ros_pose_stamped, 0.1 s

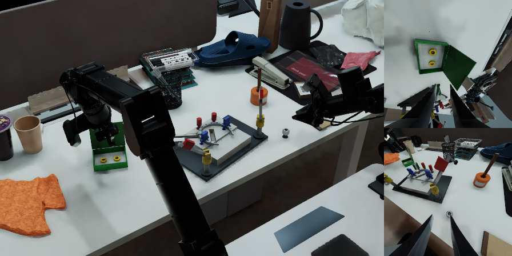R 285 -209 97, 73 47 -49, 50 -86 -8, 31. L 510 275 100, 28 -34 -90, 93 -15 35, 26. Camera -506 682 918, 67 -44 -60, -56 -83 0
right_pose: {position: {x: 0.2851, y: -0.2086, z: 0.0974}, orientation: {x: -0.840, y: -0.204, z: -0.476, w: 0.162}}
right_gripper: {position: 0.0311}
left_pose: {position: {x: 0.5100, y: 0.2747, z: 0.1001}, orientation: {x: 0.759, y: 0.611, z: 0.003, w: 0.226}}
left_gripper: {position: 0.0259}

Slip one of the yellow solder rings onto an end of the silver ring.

right_pose: {position: {x: 0.2943, y: -0.2150, z: 0.0567}, orientation: {x: -0.799, y: -0.234, z: -0.531, w: 0.156}}
right_gripper: {position: 0.0322}
left_pose: {position: {x: 0.5030, y: 0.2742, z: 0.0831}, orientation: {x: 0.616, y: 0.753, z: -0.076, w: 0.219}}
left_gripper: {position: 0.0270}
